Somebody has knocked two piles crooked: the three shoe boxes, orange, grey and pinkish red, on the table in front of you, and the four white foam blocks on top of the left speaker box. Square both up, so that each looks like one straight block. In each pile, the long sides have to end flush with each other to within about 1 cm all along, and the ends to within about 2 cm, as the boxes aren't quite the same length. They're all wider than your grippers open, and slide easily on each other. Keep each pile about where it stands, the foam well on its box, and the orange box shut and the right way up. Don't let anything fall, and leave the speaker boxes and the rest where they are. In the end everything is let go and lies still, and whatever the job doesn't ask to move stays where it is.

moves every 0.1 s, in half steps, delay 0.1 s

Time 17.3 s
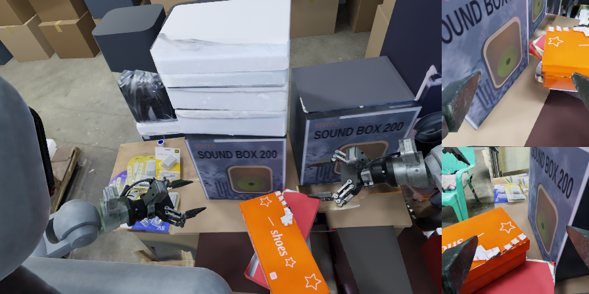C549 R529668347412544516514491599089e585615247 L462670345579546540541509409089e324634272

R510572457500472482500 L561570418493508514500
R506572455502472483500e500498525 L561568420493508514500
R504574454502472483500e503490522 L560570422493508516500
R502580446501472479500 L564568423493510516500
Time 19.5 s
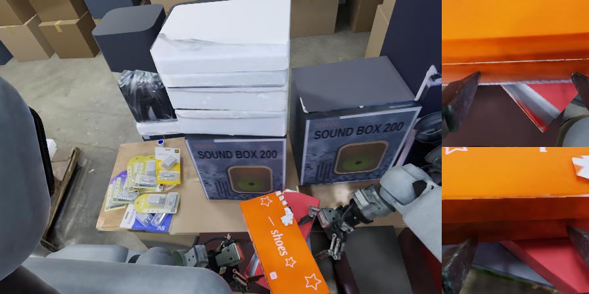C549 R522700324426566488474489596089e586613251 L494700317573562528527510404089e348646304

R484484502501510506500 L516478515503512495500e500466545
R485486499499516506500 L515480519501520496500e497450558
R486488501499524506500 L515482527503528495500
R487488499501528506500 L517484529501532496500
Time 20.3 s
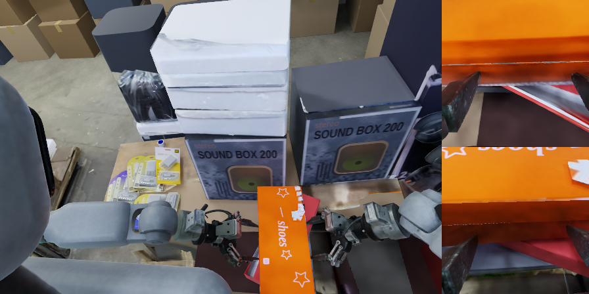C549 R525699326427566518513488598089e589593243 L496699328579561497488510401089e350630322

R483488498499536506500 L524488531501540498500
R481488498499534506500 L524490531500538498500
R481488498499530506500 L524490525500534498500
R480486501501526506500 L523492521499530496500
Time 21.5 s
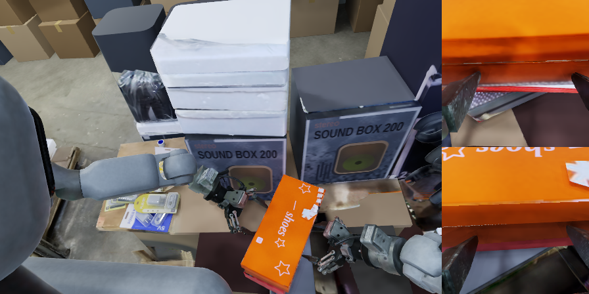C549 R525699326438566543548488587089e589577241 L500699340572561468452511413089e366622336

R485498495 L506500488
R485498495 L504500489
R485498495 L504500489
R485498495 L506500488
R485498495 L506500488
R485498495 L504500489
R485498495 L504500489
R485498495 L506500488
R485498495 L506500488
R481494498499500502500 L506496490500504500500
R477490499499502502500 L508492490
R475488500501504504500 L508492492500506500500
R477490499 L506494492500508500500
R483496498 L504500493
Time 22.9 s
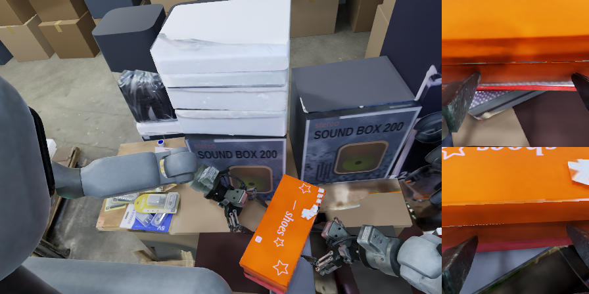C549 R525699326440566545550488586089e589577241 L500699340571562467450510414089e367622336

R489502496 L501506494
R500510492499500506500 L491512498502500500500
R511518485498498509500 L482518502
R511546487497498513500 L482540500505498505500
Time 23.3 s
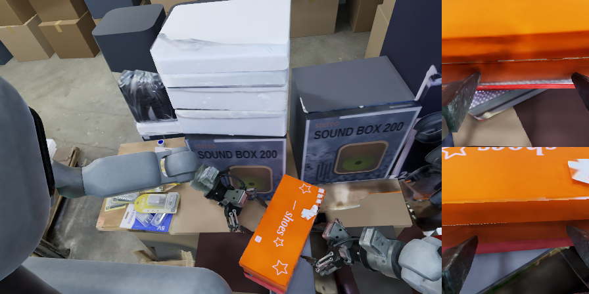C549 R524700325436563544549490586089e589580241 L499701340571562466449511415089e367623336

R516570496497500513500 L488562501510498506500
R501564504496502507500 L502556489
R490548509 L513544485e516532490
R476514512503500503500 L522514480497500497500e512528491
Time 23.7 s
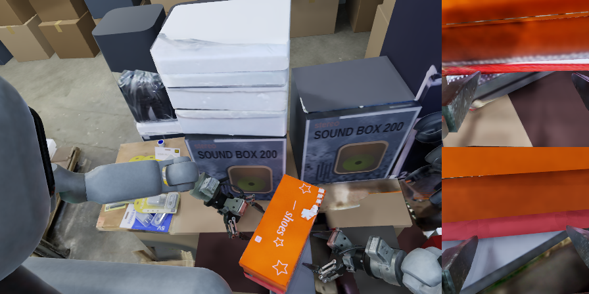C549 R525712324433561542550495587089e590591241 L498711340569566470450514415089e368625335

R474488519506500507500 L525490474494500493500
R485482516505498505500 L520482481497500495500
R491482514505498505500 L520480481499498494500
R494482510505490505500 L518480473499492494500
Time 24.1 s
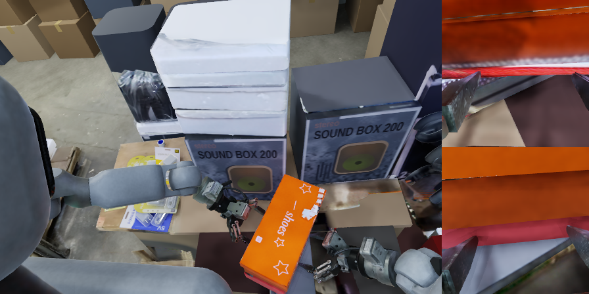C549 R523712325432559543549494587089e589594241 L500712338570565470451513414089e367628333

R494484508505482503500 L517480465499486494500
R497486507505476503500 L519480457499480494500
R499488504505472503500 L519480450497476495500
R499490502505470503500 L520480444496474493500
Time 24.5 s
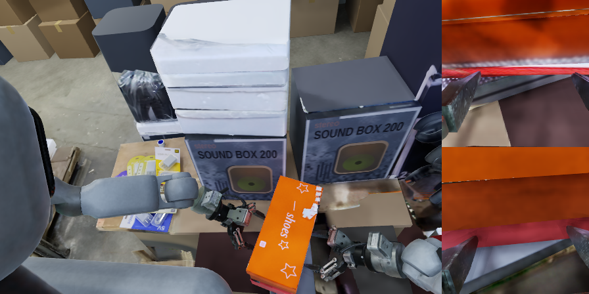C549 R526711324425559530533494594089e589598242 L500712333575565485469514406089e361632328

R497490503503470503500 L519480442498474492500e471544453
R496492501503470503500 L520480444499476494500e479546454
R495492503503472503500 L522480444497478495500
R491494504503480503500e491544506 L521482456497484495500
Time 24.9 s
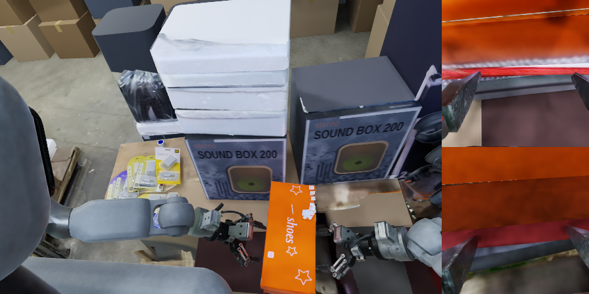C549 R528711323421559516515494599089e588604244 L501712327576565499487514402089e357638321

R489496505503486503500e492538502 L518482463497490495500
R488500503501494504500 L512488473497496497500
R490504500500498502500 L507494478
R489504498 L506494480
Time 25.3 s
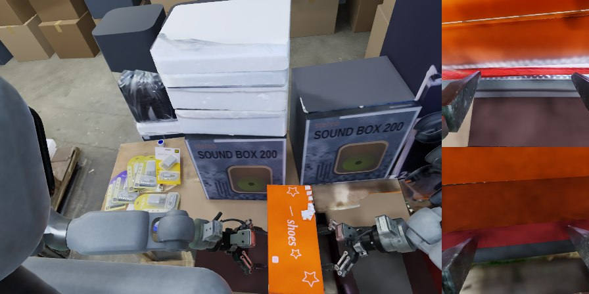C549 R529711323420559511509493599089e587609245 L502712326576565504493514401089e356641318

R487502499 L508492480
R487500499 L508492482
R487500499 L508492482
R487500499 L508492482
R487500499 L508492482
R487500499 L509492484
R487500499 L507494484
R487500499 L507494484
R487500499 L507492484
R487500499 L507492484
R487500499 L507494484
R487500499 L507494486
R487500499 L507494486
R487500499 L507494486
R487500499 L507494486
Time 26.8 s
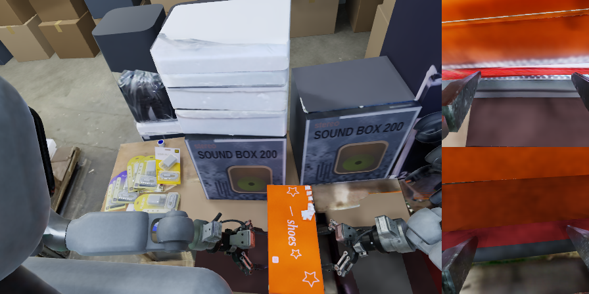C549 R529711323420559511509493599089e587608244 L502712325577564504493514401088e356641318

R480494494 L510490481
R473490492 L513486476
R472490484 L511486469
R472490478 L508486465
R471490482 L509486469
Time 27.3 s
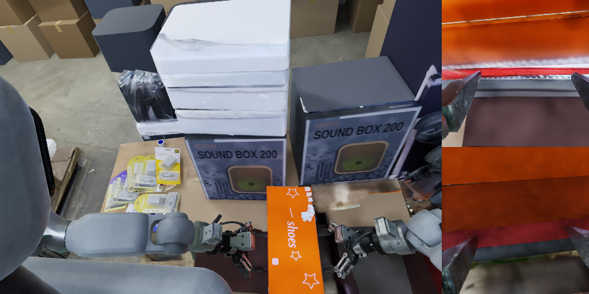C549 R528711320421561511509494599089e588606244 L501712322576565503493514401088e356641318

R473490488 L509486475e502494508
R481496496501498506500 L507492484e502492510
R486502501501498506500 L504498489
R497502505 L495500495
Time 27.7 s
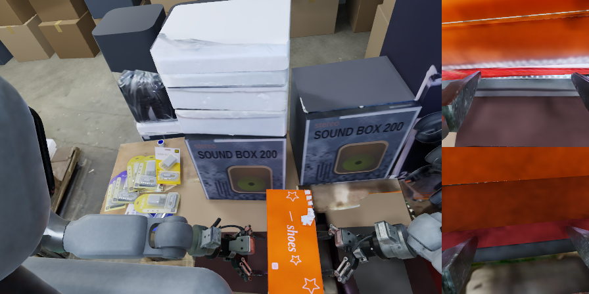C549 R528711319421560511508493599089e588606243 L501712321577564503493514401088e355640318

R508504506 L485500499
R527492508 L471488509500502502500
R543478508500502500500 L459478520
R560468513499502496500 L453466527501498504500
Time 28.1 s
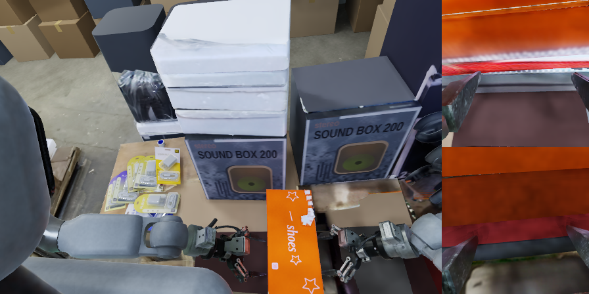C549 R533709319420559510508494600089e588606244 L495709321577564501491513401089e350636317

R565464514e502486491 L449462528
R553470514e502492491 L459468526
R539480509501504498500 L472478519502500501500
R519490502 L486488509
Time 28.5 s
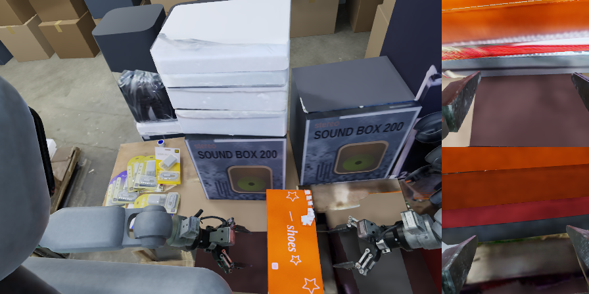C549 R542704321421560511509494599089e588604243 L488703324576565501490513401089e344631316

R508496500 L494494508
L496500507
L496502507
L496502507
L496502509
L497500507
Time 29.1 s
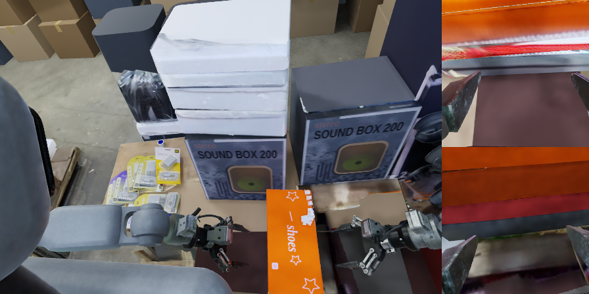C549 R542704321421560511509494599089e588603243 L488703325576565501490513401089e343630316

L497500505
hold
hold
hold
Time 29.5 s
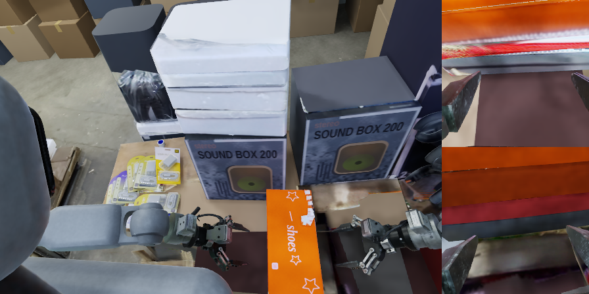C549 R542704321421560511509494599089e588603243 L487703325576565502491513401089e343630316

hold
hold
hold
hold
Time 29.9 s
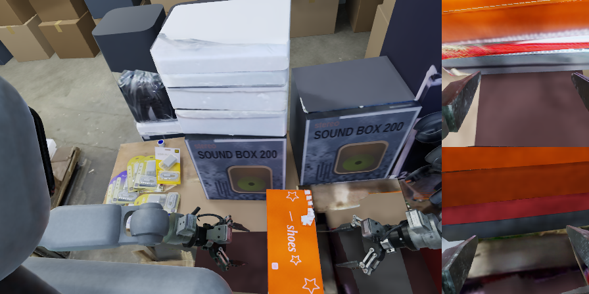C549 R542704321421560511509494599089e588603243 L488703325576565502491513401089e343630316

hold
hold
hold
hold
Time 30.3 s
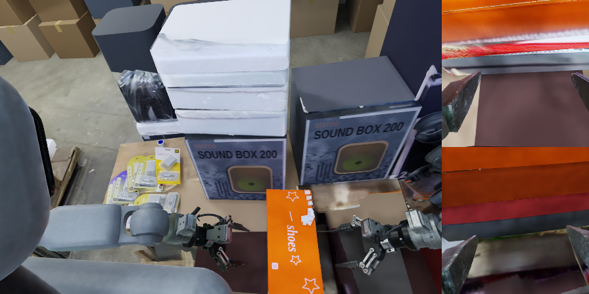C549 R542704321421560511509494599089e588603243 L487703325576565502491513401089e343630316

hold
hold
hold
hold
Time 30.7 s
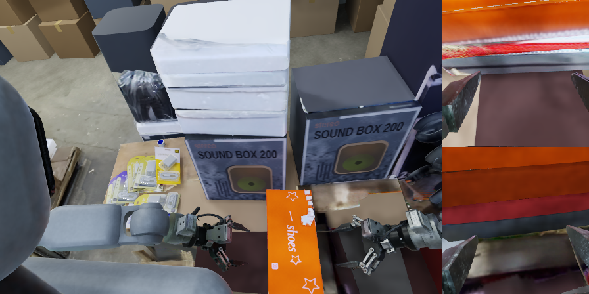C549 R542704321421560511509494599089e588603243 L487703325576565502491513401089e343630316

done
